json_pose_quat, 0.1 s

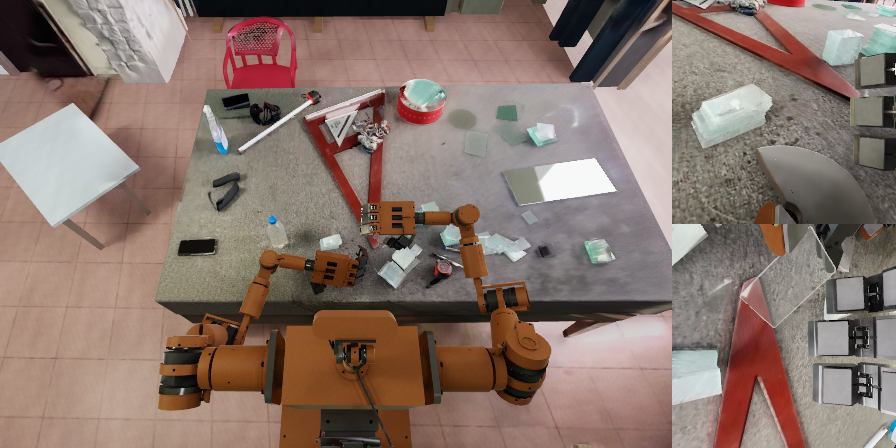R 516 -132 162, 21 -10 -97, -78 -62 -11, 33, tips -134 -52 132, -145 -104 127, -108 -120 125, -85 -144 112. L 439 36 40, 68 18 -71, 51 -81 28, 78, tips -132 52 135, -171 140 127, -146 168 126, -119 192 115. Camera -110 28 1374, 49 1 -87, 0 -100 -1
{"right": {"position": [0.516, -0.132, 0.162], "rotation": [0.003, -0.893, 0.435, -0.116], "gripper": 0.033, "thumb": [-0.134, -0.052, 0.132], "index": [-0.145, -0.104, 0.127], "middle": [-0.108, -0.120, 0.125], "ring": [-0.085, -0.144, 0.112]}, "left": {"position": [0.439, 0.036, 0.040], "rotation": [0.028, 0.872, 0.306, 0.380], "gripper": 0.078, "thumb": [-0.132, 0.052, 0.135], "index": [-0.171, 0.140, 0.127], "middle": [-0.146, 0.168, 0.126], "ring": [-0.119, 0.192, 0.115]}}

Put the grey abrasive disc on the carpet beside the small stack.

{"right": {"position": [0.514, -0.131, 0.159], "rotation": [0.003, -0.893, 0.436, -0.114], "gripper": 0.032, "index": [-0.145, -0.103, 0.128], "middle": [-0.108, -0.119, 0.125]}, "left": {"position": [0.439, 0.036, 0.037], "rotation": [0.029, 0.872, 0.309, 0.380], "gripper": 0.077}}
